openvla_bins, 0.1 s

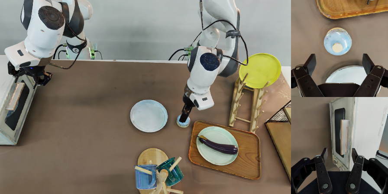R -455 -53 794, -57 49 66, -82 -32 -47, 60. L 180 80 970, -11 59 80, -40 71 -58, 84. Camera 890, 6 -59 -81

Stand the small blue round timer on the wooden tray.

128 128 128 128 128 128 172 128 128 128 128 127 128 244
